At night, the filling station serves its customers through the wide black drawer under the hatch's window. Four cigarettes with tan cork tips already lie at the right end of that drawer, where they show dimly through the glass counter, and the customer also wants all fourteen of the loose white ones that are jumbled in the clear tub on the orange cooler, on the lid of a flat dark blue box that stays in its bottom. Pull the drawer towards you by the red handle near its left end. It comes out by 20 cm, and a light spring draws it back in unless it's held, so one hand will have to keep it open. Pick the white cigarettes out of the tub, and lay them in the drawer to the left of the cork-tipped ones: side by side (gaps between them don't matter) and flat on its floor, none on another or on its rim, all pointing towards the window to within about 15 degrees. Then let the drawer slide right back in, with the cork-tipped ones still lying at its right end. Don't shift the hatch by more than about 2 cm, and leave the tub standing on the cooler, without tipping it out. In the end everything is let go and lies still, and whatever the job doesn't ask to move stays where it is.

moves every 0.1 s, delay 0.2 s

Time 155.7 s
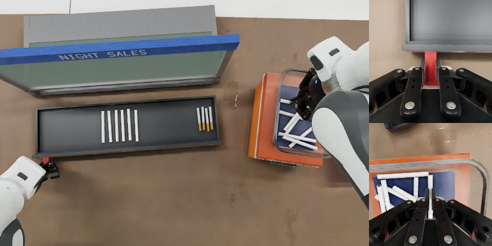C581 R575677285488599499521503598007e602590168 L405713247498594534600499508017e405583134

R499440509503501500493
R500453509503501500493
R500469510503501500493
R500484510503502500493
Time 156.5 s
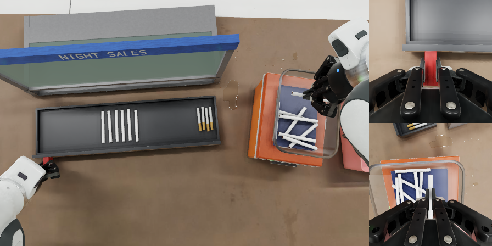C581 R575660285488599500520502598007e603589166 L405713247498594534600499508017e405583134

R499495508
R499498507
R499500505
R500502504
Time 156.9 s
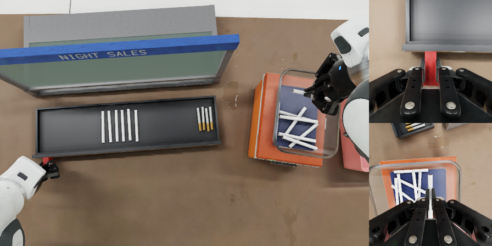C581 R575658286487599502521501598007e603589166 L405713247498594534600499508017e405583134

R500503503
R500503502
R500502502
hold
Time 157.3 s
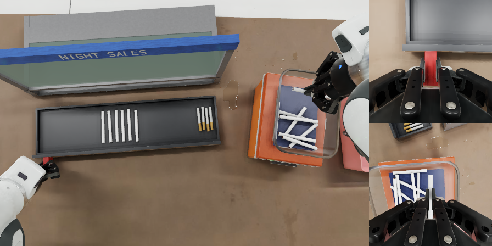C581 R575658287487599503522500598007e603589166 L405713247498594534600499508017e405583134

hold
hold
hold
hold
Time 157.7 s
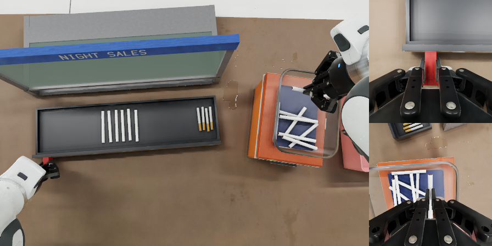C581 R575658287487599503522500598007e603589167 L405713247498594534600499508017e405583134

hold
R490498498499504499493
R479496497499508499493
R465496497500512499493
R457496496500514499493
R455497497500515499493
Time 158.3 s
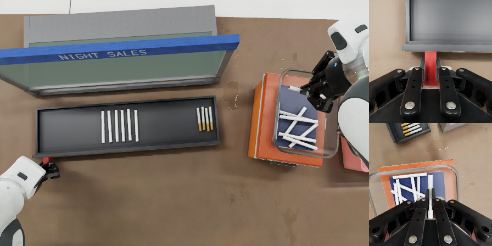C581 R570658287487599503529501596007e602589167 L405713247498594534600499508017e405583134

R455499499500514499493
R456500500501514499493
R456502502501513499493
R469502502501510498493
